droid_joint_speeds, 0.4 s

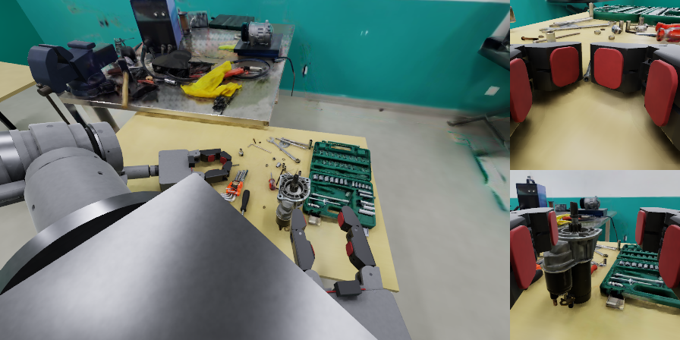R joints 114 -74 -14 101 -80 -53 -77, 430 130 202, 66 75 3, 75 -66 -1, 106. L joints -70 -70 33 -71 -107 87 103, 496 558 19, 87 -46 -19, -48 -88 -5, 2. Torso joints 476. Base. Head 46 48. Camera 118 44 690, 47 48 -75, 71 -70 0

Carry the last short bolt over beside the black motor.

[-0.01, 0.01, -0.01, 0.02, -0.01, -0.01, -0.01, 0.01, 0.05, -0.01, -0.03, -0.18, 0.01, -0.01, -0.16, 1.00, 0.000, 0.000, 0.000, 0.000, 0.00, 0.00]
